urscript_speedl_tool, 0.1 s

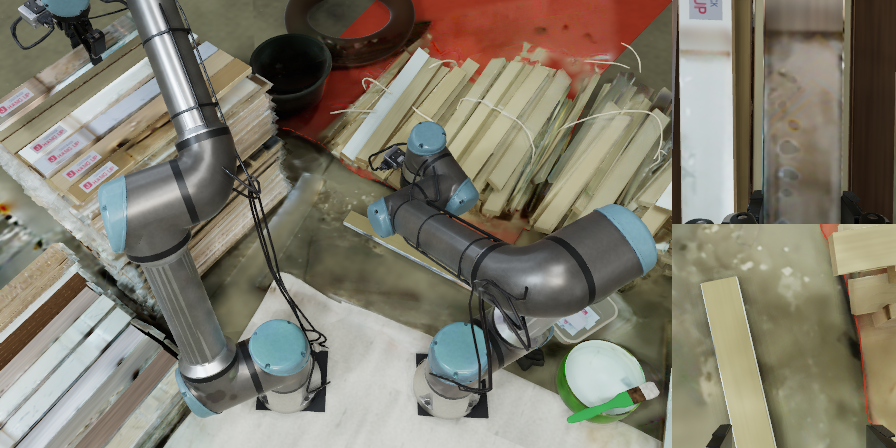R 157 1291 876, -2 99 13, 71 -7 70, 88. L -531 896 1001, -10 99 8, -77 -13 63, 51. Camera 1418, -2 84 54, 100 2 0

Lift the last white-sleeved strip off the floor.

speedl(in_tool([0.004, -0.041, 0.061, 0.09, -0.11, -0.24]), a=5) # right
rq_move(0) # right
speedl(in_tool([0.000, 0.000, 0.000, 0.00, 0.00, 0.00]), a=5) # left
rq_move(221) # left
